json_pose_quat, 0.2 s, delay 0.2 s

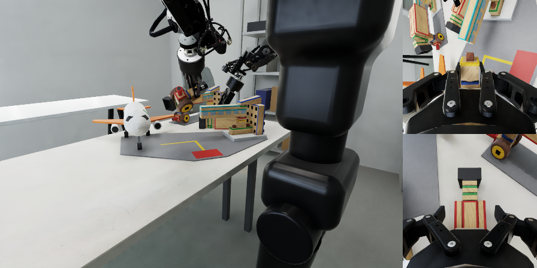R 489 -282 92, 40 32 -86, 65 -76 2, 86. L 367 31 213, 43 -56 -71, -78 17 -61, 31. Camera -131 587 296, 62 -73 -29, -77 -64 0
{"right": {"position": [0.489, -0.282, 0.092], "rotation": [0.084, -0.904, -0.334, -0.251], "gripper": 0.086}, "left": {"position": [0.367, 0.031, 0.213], "rotation": [0.021, -0.521, 0.763, -0.382], "gripper": 0.031}}

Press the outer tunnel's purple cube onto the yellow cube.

{"right": {"position": [0.488, -0.284, 0.089], "rotation": [0.082, -0.905, -0.336, -0.249], "gripper": 0.088}, "left": {"gripper": 0.000}}
